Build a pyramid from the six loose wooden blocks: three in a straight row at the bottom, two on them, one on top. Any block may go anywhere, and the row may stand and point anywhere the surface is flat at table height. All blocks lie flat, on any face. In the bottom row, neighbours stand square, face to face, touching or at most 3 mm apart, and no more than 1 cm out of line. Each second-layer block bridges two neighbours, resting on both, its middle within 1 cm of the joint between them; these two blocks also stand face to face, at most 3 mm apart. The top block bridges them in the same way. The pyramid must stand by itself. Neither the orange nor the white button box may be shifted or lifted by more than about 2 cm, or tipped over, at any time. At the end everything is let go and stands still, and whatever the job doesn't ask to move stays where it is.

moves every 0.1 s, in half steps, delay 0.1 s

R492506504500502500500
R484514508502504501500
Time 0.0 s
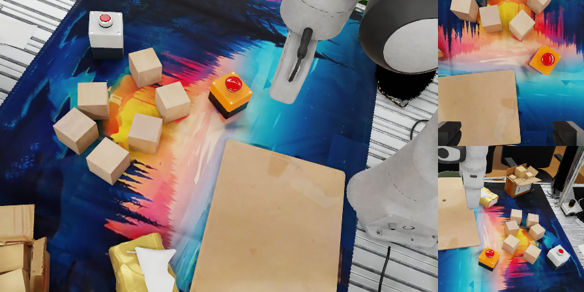C561 R547617346503600499531500595078e654529312

R468528516500510503500
R458542523502516501500
R443560532500522500500
R432574537500528497500
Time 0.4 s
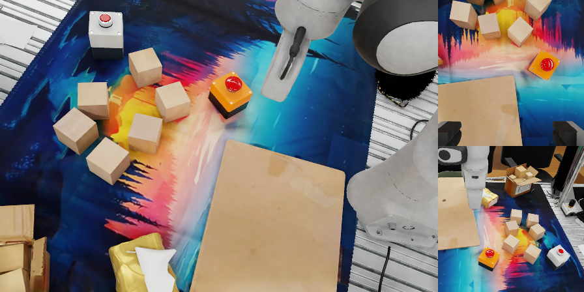C561 R543618347499600500535500594078e651528313

R440564533498524496500
R435566534499526494500
R429566534499530494500
R426568535500532497500
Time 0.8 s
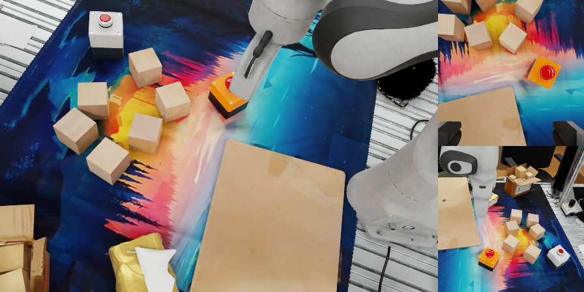C561 R535627352498600500548500588078e636523317

R422574537500534497500
R421578538498536496500
R422578537498536496500
R422580537498536496500
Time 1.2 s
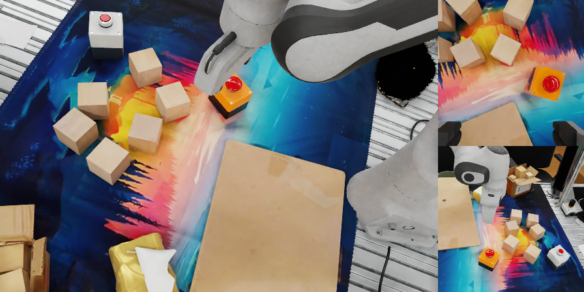C561 R527635357498600501560500580078e622522322

R421580538498536496500
R424580538498536496500
R424582538498534496500
R424584538500534497500
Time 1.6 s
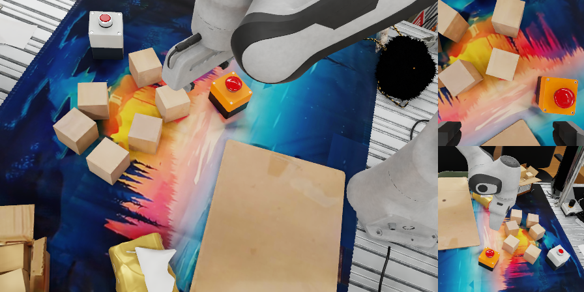C561 R516645362498600500575501566078e604524329

R428582536500530497500
R435580534500528497500
R443574532501522496500
R453566530502520497500
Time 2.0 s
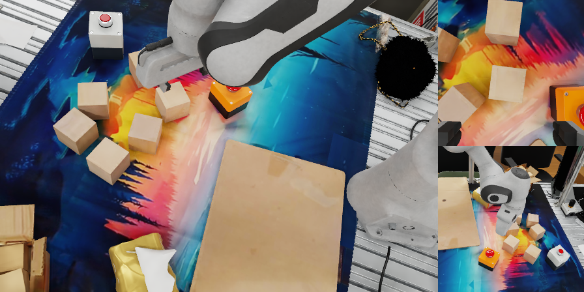C561 R508654365499600499583501556078e593528334

R464552525502514497500
R472546521502510497500
R478540516501508498500
R482538514503508500500
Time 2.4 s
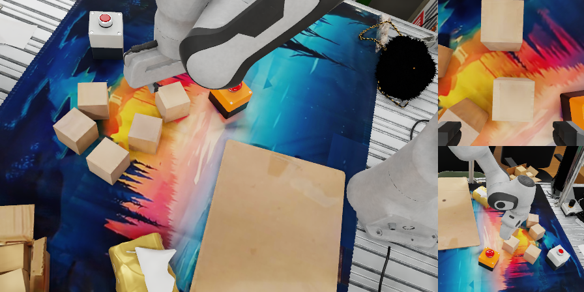C561 R503660368500600499587501549078e585532337

R483536512503506500500
R487534510503506500500
R488534509
R490534507
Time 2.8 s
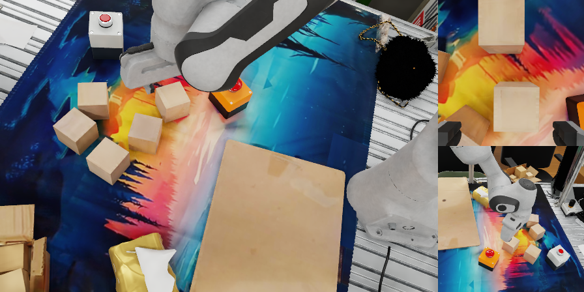C561 R502663369499600499589501547078e582534339

R492534507
R494528505
R494522505
R494518505
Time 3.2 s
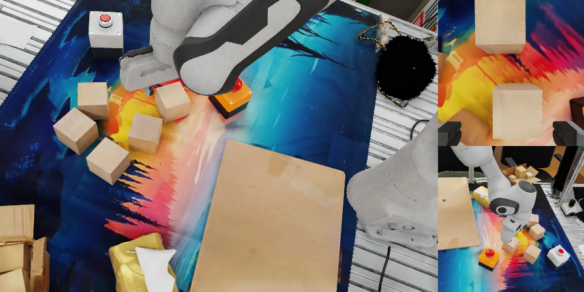C561 R502666369499600499589501546078e581535339

R494516505
R494516505
R495514504
R496512502
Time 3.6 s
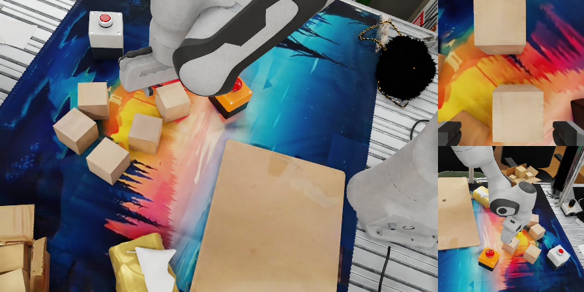C561 R501667369499600500589501546078e580536340

R497506500
hold
hold
hold
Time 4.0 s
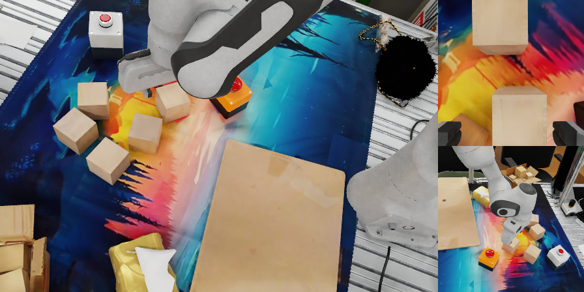C561 R501668369499600500589500546078e579537340

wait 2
R506506499
R510512500
R513522500
R513532500
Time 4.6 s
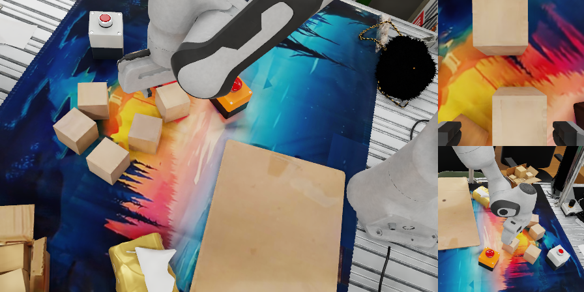C561 R501668370500600500589500546078e578537340

R514540498
R512542497
R511542498
R510538497
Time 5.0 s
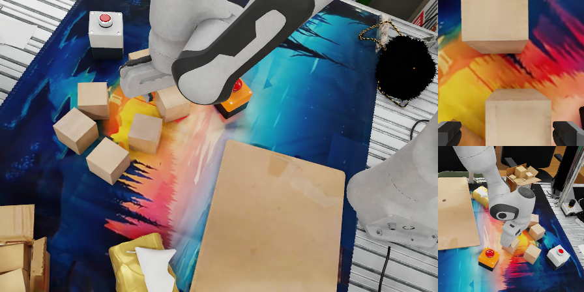C561 R501674370500600500589500546078e576539341

R507530498
R506526499
R503518500
R503512500
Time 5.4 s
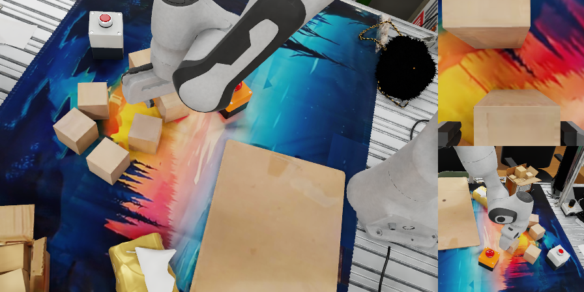C561 R502678370500600500589500546078e574541342

R502508501500498500460
R500504500500498500460
R500502500500498500460
R500504500500500500460
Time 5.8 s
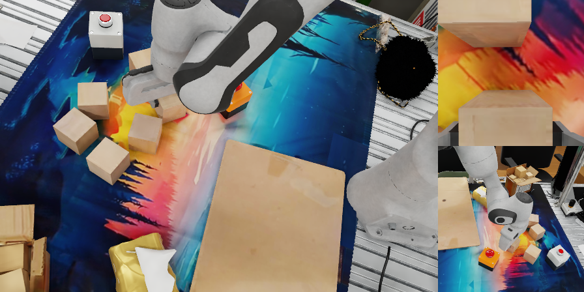C561 R502678370500600500589500546058e573542342

R500504500500500500460
R500504500500500500460
R503488500
R507474498
R504454501
R502434504
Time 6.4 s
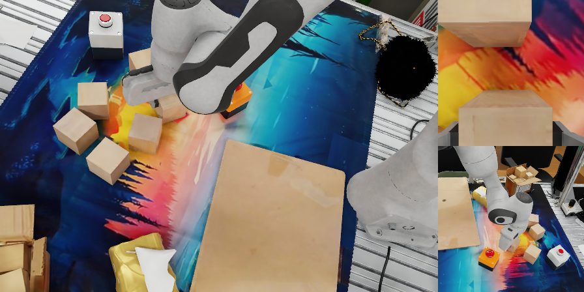C561 R502678370500600501589500546058e574541342

R493426510
R486424515500498497490
R488438513
R490454513
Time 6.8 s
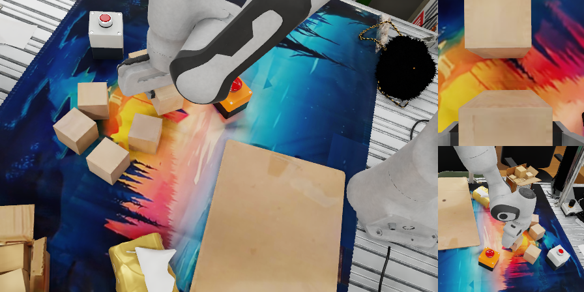C561 R499672371499600501589501546058e576539341

R496468509
R501476506
R506480502
R507482500
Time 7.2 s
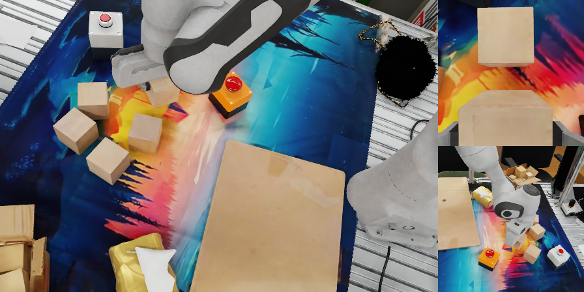C561 R497669373499600502589500545058e576539341

R510484500
R510484500
R510484500
R510484500
R510484500
R507484500
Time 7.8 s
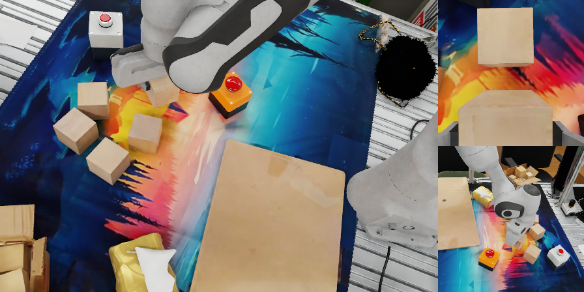C561 R497668373499600501589500545058e577539341

R507484500
R506488499
R506492499
R506496499
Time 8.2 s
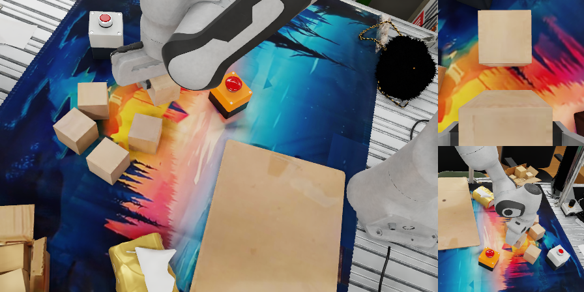C561 R497667373500600501589499546058e577538341

R506496499
R506496499
R506496499
R506496499
R506496499
R506496499
R506498499
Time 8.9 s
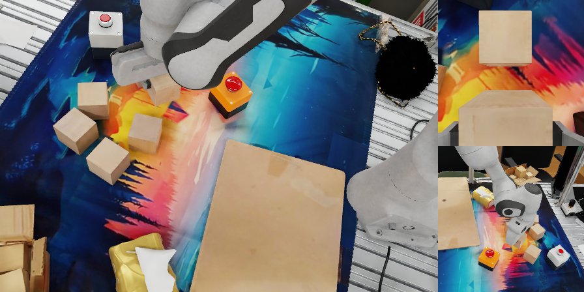C561 R498667373500600501588499547058e578538341

R506500499
R504500498
R504502495
R502500497
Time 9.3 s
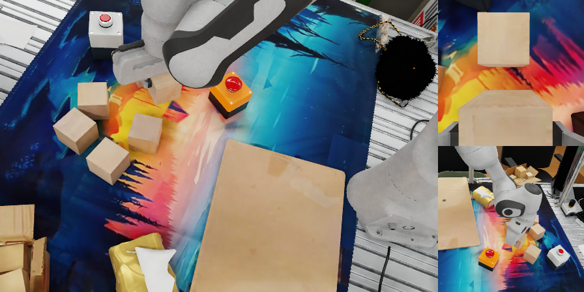C561 R498666374501600501588499547058e578538341

R501500496
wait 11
R494496505
R490490510
R481490518
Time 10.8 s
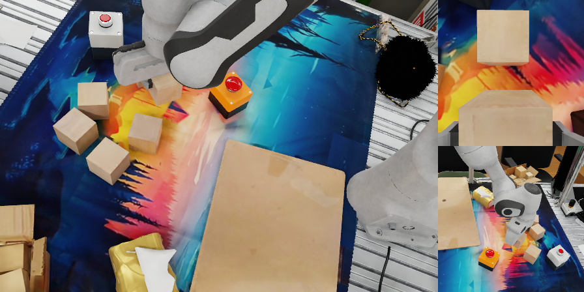C561 R498666373501600501588499547058e578538341

R475490524
R471508526
R469528524
R473548522
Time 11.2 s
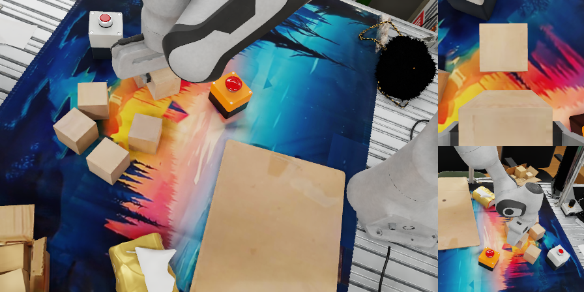C561 R497664376499600502589500546058e578538341

R474564518498500499490
R474568518
R472558517
R472552517
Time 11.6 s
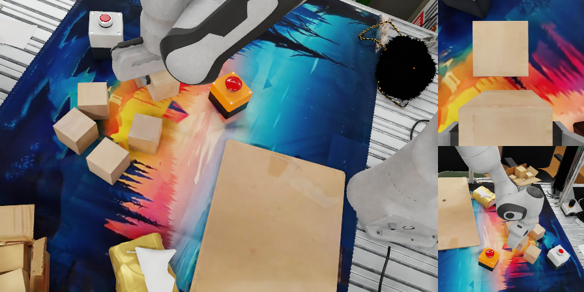C561 R497669377500600501589500546058e576540343

R472544517
R472540517
R474540518
R475536516
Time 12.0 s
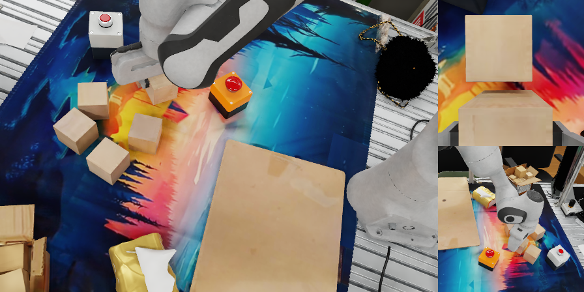C561 R496673378500600501589500546058e573542344

R474536518
R473536520
R473534520
R475532516
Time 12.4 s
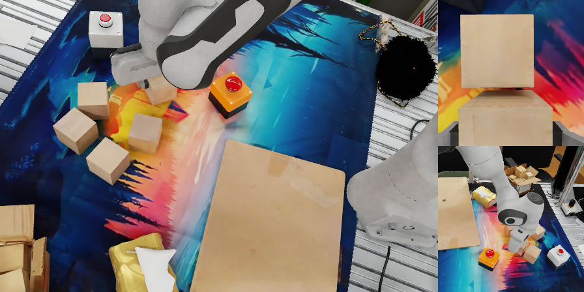C561 R496675379500600501589500546058e572543345

R476530515
R478526513
R477524510
R477524510
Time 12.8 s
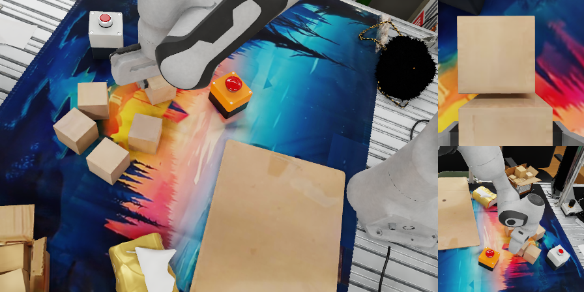C561 R496675379500600501589500546058e572544345

R477524510
R477524510
R477524510
R480524510
R481524508
R487518508
R491512506
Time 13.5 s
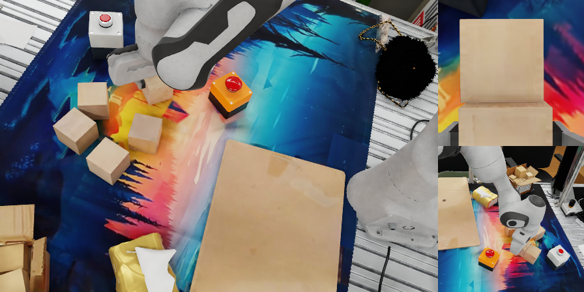C561 R494677380500600501589500547058e570546346

R492506504
R495504504
R495504504
R496504502
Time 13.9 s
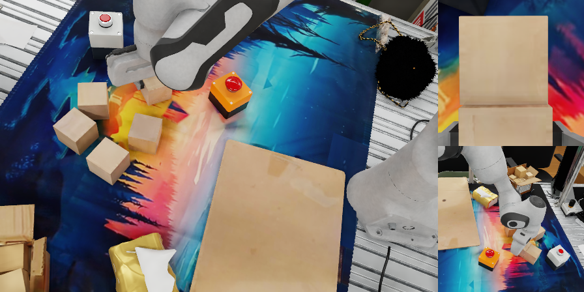C561 R493678380499600501589500546058e569546346

R496504502
R498504503
R498504503
R498506503
R498506503
R498504503
R498504503
R498504503
R498504503
R498504503
R498504503500500500521
R499504502501500498521
R497502500501500498521
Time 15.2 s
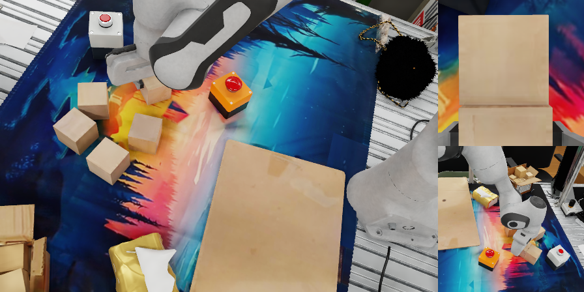C561 R493678381499600501589500546066e569547347

hold
hold
R501502496
R502504497
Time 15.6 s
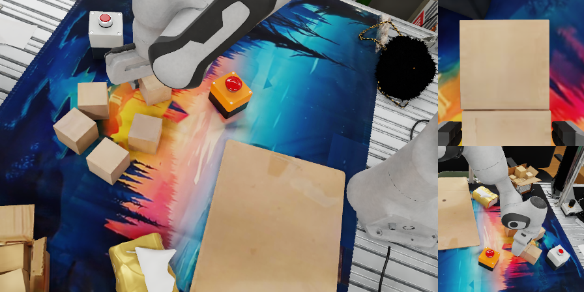C561 R493678381499600501589500546076e569547347

R502504497
R502502497
R505486496
R509470494
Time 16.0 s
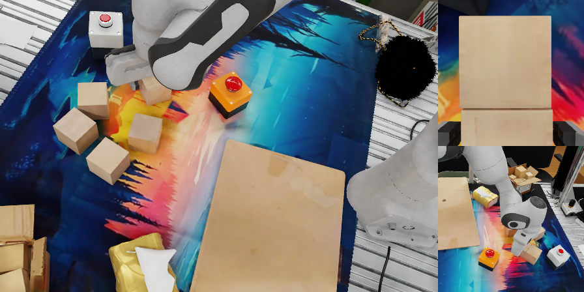C561 R492678381499600501588500547076e569546346

R512448487500506500500
R517426480500512500500
R520412460498522499500
R524406441498532496500
R526412419498540496500
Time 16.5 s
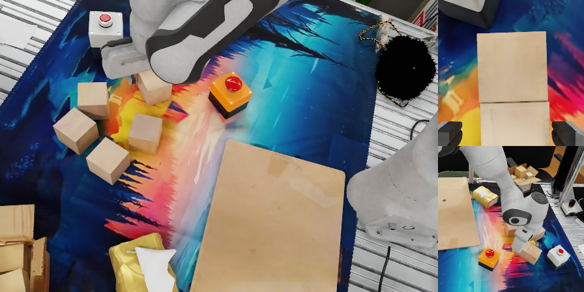C561 R491672380498600501591501542076e571544344

R525422406498546496500
R526434399498550496500
R524446398498552496500
R524458401498552496500
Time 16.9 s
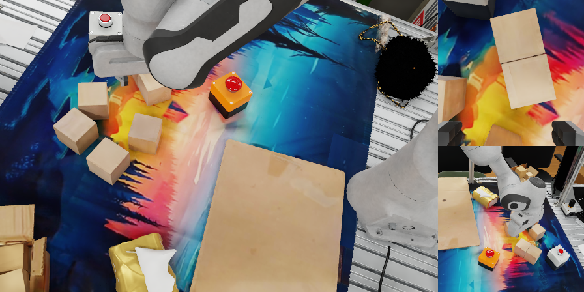C561 R489663368499600501597501523076e576539337

R525466406500550497500
R526474435500538497500
R525486444500532497500
R522496454500528497500
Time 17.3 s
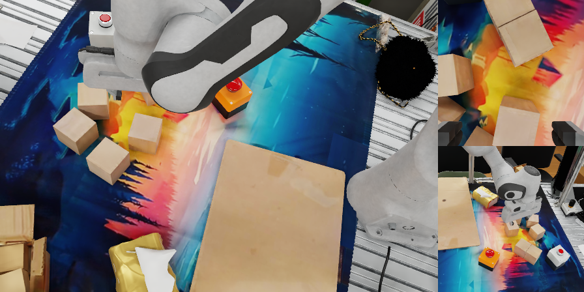C561 R488660354499600501600501501076e577536332

R520500460500526497500
R517508468500522497500
R515514476500518497500
R515520484498516499500
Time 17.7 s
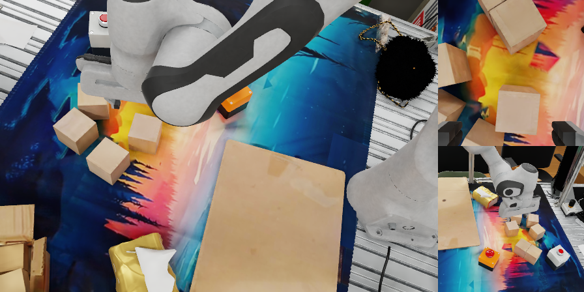C561 R488660349500600500600500493076e577536330

R513524490500514500500
R510522493500512500500
R508522493500510500500
R508522493500508500500
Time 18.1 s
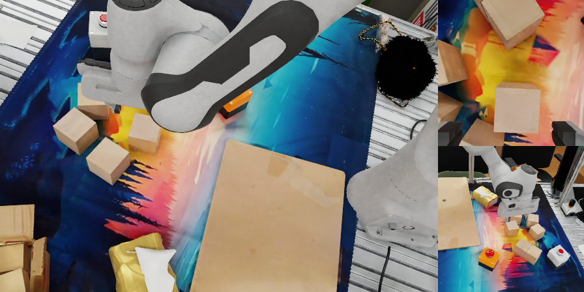C561 R488663348500600500599500489076e575537330

R506520495502508501500
R504516495502508501500
R505512496502506501500
R505506496501506498500
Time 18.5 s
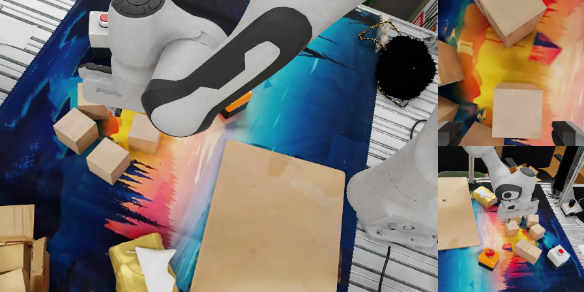C561 R488666348500600500599500488076e574538330

R505502496501506498500
R505500496500506500500
R505500496500506500500
R505500496500506500500
R505500496501506498500
R505500496
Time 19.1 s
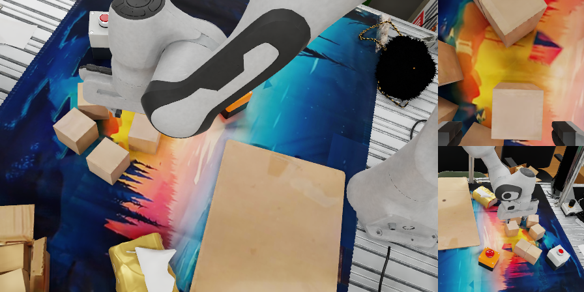C561 R488666348500600500599500488076e574538330

R505500496
R505500496
R504500498
R506500499
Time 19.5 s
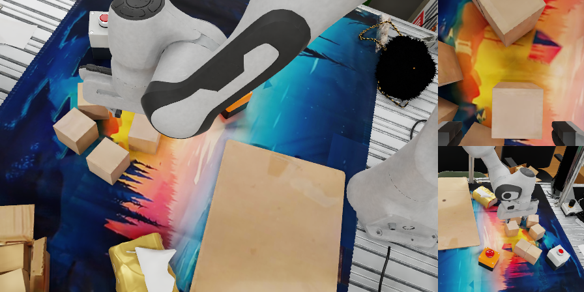C561 R488666347500600500599500486076e574538330

R506500499
R506500499
R506500499
R509510502
R512520504
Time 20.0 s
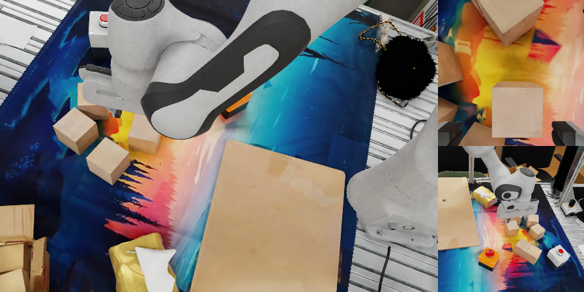C561 R488666347500600500599500486076e573539330

R514536505
R511548506502502501500
R506554505
R505556504
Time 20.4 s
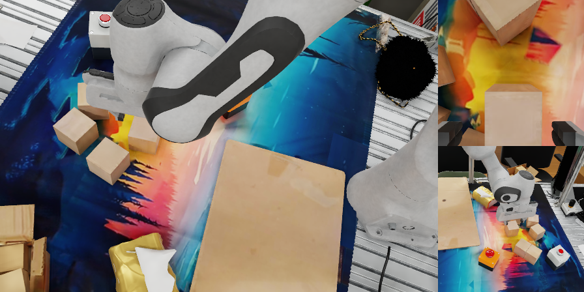C561 R489670348501600500599499485076e572540330

R502548504
R500540503
R496526502
R494516501
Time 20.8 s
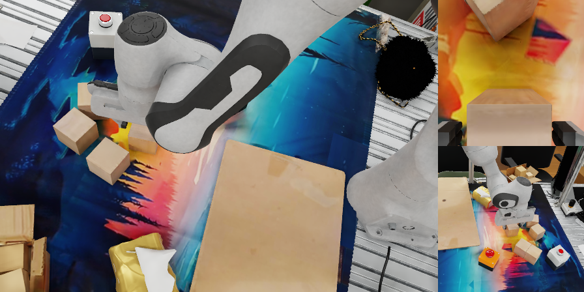C561 R491678348501600501599499485076e568543330

R493506502499500502460
R492502501498500503460
R492500501498500503460
R492500501498500503460
